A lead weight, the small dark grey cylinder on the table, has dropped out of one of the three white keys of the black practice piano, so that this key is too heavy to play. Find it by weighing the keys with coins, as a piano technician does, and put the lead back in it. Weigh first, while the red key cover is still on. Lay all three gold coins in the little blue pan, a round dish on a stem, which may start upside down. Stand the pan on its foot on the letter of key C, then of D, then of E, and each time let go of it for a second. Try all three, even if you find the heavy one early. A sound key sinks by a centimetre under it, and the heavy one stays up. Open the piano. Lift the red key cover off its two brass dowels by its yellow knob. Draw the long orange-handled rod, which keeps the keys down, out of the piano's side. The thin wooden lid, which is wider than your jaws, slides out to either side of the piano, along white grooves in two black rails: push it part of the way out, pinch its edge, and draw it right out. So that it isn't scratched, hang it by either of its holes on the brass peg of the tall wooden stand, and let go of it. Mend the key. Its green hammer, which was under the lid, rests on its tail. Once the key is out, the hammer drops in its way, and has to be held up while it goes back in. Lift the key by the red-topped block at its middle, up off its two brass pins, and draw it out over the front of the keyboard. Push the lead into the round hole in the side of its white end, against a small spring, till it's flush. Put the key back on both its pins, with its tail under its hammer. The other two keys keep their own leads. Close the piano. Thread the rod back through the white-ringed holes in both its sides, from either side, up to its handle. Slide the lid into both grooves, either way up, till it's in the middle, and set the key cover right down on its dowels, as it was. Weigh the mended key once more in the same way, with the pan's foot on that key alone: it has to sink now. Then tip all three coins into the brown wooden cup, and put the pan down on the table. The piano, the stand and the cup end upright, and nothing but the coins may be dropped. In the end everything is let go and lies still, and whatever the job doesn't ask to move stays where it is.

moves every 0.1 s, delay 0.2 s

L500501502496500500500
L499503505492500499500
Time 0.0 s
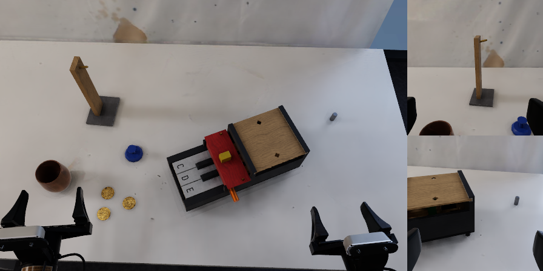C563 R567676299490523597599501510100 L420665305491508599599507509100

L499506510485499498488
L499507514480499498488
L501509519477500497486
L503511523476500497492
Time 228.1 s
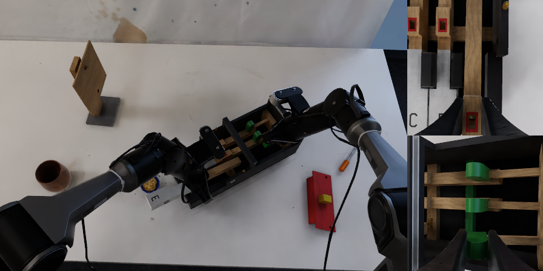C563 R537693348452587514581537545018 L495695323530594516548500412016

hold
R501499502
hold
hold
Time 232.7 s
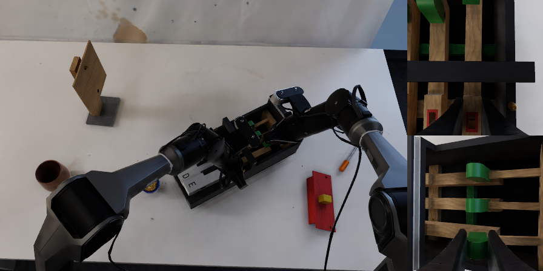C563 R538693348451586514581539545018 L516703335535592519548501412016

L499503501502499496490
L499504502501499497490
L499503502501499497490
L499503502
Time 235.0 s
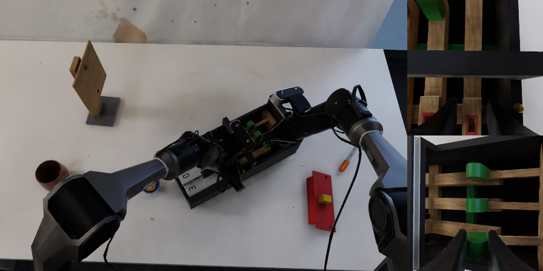C563 R538693348451586514581539545018 L516706335540589522548500412027

hold
L499490499
L498479499
L487471492
L476465486
L471469484
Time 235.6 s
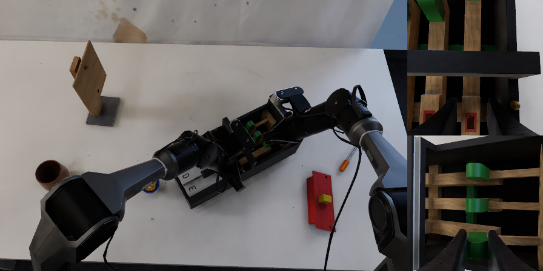C563 R538693348451586514581539545018 L516703334541589522548500412027

L471477484
L481488489
L489495493
L495499496
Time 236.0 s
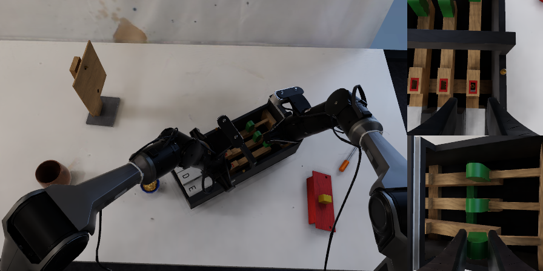C563 R538693348451586514581539545018 L508693331542588523549500413027

L496501497
L497500497
L497500497
L497500498
L497500498
L497500497
L497500497
L497500497
L497500498
L497499498
L498499498
L498499499
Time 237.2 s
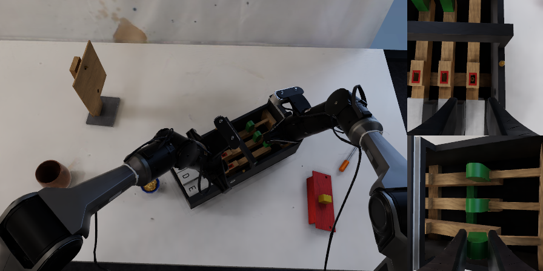C563 R538693348451586514581539545018 L507692330541588523549500413027

L498499499
L498499499
L498499499
L498499499
L498499499
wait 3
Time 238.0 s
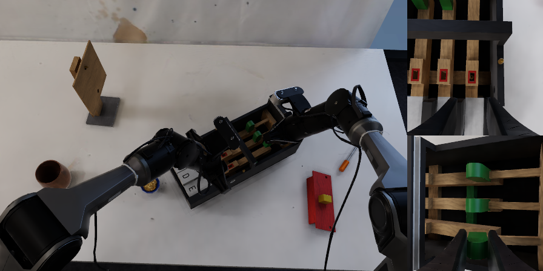C563 R538693348451586514581539545018 L507692329541589522548500412027

hold
hold
R499503499502500496500 L493499507503497499500
R497505498504500491500 L486498513505493498500
R496507498505500489500 L476497521509489497500
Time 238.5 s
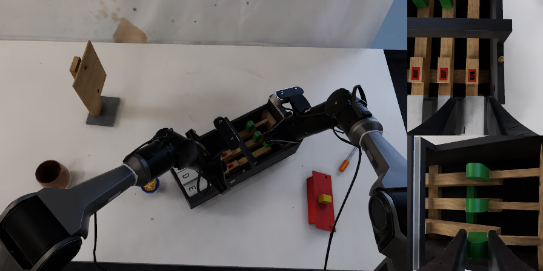C563 R538693348451586514581538545018 L506692329540589522548500412027

R497507498506500489500 L470496527512486496500
R498506499505500492500 L473495525512487496500
R498506499505501492500 L471494525512487495500
R498506498505501492500 L469493526513487494500
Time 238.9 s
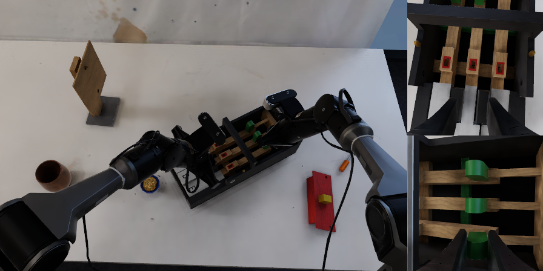C563 R536695348461590519584526547018 L498692335539586534557506418027

R498506498504500492500 L471494524512488494500
R498506498504500492500 L469493524512488493500
R499506498504500492500 L467492523513487493500
R499506498504500493500 L469492521512488494500
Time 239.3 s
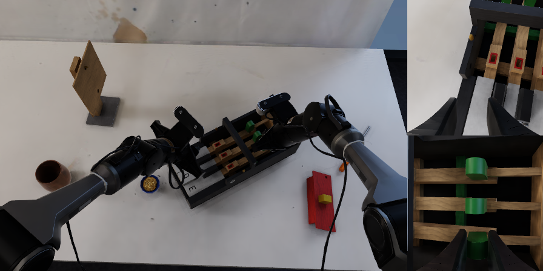C563 R536697347470592524586516548018 L488690342537579549568513428027

R499504498502500495514 L468491521513488493500
R500503498501500498513 L465490520513488492500
R500501500501500499507 L467490518513489492500
R499499502 L466489517513490492500
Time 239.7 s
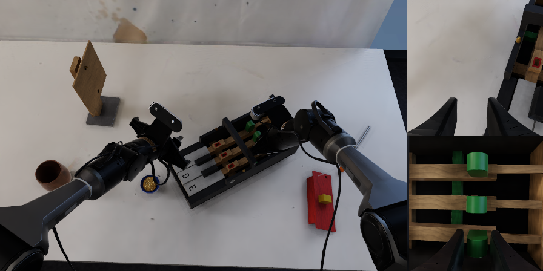C563 R536699346477594526587508549026 L477688349534570563578516440027

R498497503 L464487517513490491500
R498497503 L468488514512491492500
R498497504 L467487512512491491500
R498497504 L465487511513491491500
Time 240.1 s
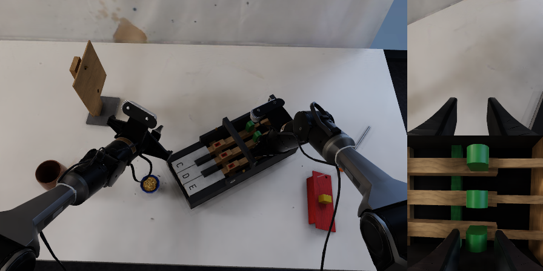C563 R536699346477594526587508549030 L464686355530559575586517452027

R498497504 L468487510512492491500
R498497504 L467486508512492491500
R498497504 L465485507513492491500
R498497504 L467486506512492491500
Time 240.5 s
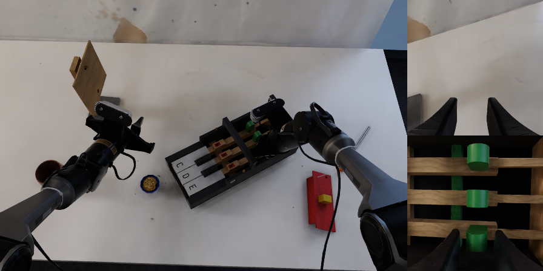C563 R536699346477594526587508549030 L452683358525548584592515464027

R498497503 L466485505513493491500
R499498502 L464484504513493491500
R499498502 L467486503512493491500
R500498502 L469489503510494491500
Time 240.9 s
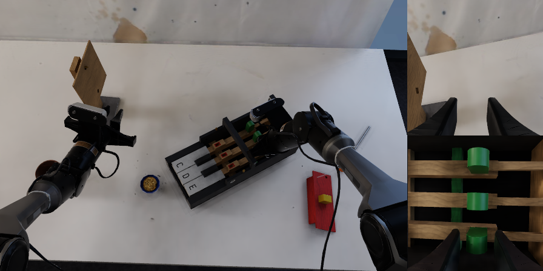C563 R536699346477594527587507549030 L440678361520535592596511475027

R500499501 L472492504509495492500
L475494504508495493500
L480496503507497494500
L484497502505497494500
